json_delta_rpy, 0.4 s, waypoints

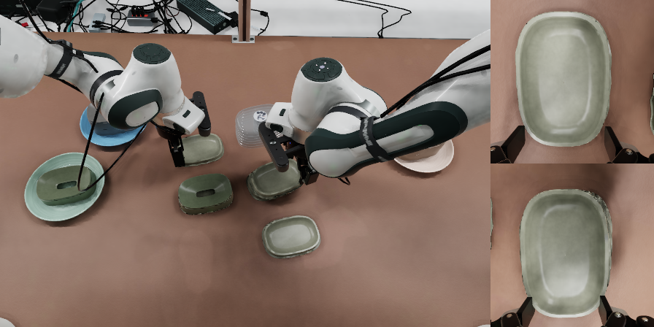R 436 -138 36, -1 -1 -100, 92 39 -1, 75. L 501 184 10, 0 0 -100, -97 -25 0, 88. Camera 0 0 802, 51 0 -86, 1 -100 1

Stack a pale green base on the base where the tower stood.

{"right": {"position": {"x": 7.0, "y": 10.3, "z": -10.6}, "rotation": {"roll": 0.4, "pitch": -0.5, "yaw": -0.5}, "grip": 0.45}, "left": {"position": {"x": 0.0, "y": 0.2, "z": -0.1}}}
